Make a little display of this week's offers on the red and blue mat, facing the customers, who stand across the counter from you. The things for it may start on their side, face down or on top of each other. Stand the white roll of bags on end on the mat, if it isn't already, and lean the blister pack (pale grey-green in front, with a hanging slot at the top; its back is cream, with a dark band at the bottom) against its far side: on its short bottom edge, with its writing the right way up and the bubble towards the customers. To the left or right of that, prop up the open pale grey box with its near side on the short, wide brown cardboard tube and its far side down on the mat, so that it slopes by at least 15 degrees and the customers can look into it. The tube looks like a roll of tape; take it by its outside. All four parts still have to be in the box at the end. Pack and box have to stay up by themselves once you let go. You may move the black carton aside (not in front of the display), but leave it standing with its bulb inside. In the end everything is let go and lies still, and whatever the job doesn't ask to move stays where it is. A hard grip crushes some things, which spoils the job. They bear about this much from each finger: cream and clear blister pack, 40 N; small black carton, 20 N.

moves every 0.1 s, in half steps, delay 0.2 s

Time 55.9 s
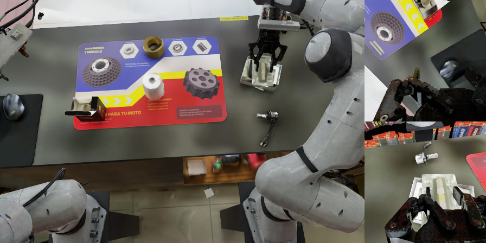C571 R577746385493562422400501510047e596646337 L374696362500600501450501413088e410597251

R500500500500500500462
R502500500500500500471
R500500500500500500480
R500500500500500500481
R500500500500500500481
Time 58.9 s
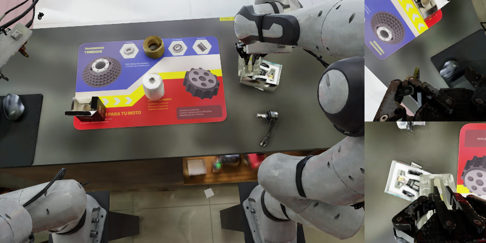C571 R560733388497599485401496491020e582604299 L374696362500600501450501413088e410597251

R456496501513466509490
R456494499511466509490
R458496501511466509490
R460496501507466510490
R460498499505464510490
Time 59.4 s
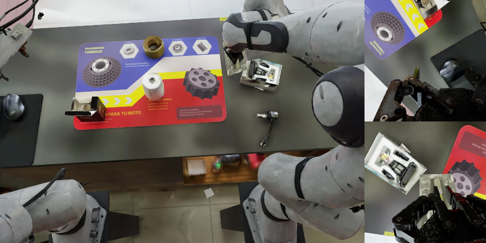C571 R547731389491599495411490456020e578603296 L374696362500600501450501413088e410597251

R458498501503464508490
R458500503503464508490
R460500503501464508490
R462500501499462508490
R462500503498462506490
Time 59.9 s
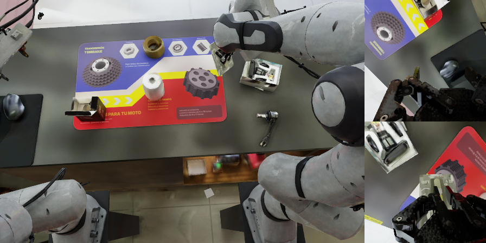C571 R536731389486599494432486428020e579604298 L374696362500600501450501413088e410597251

R460500503500464506490
R460500501500464506490
R462500501501464508490
R462500503499464508490
R460500503498462506490
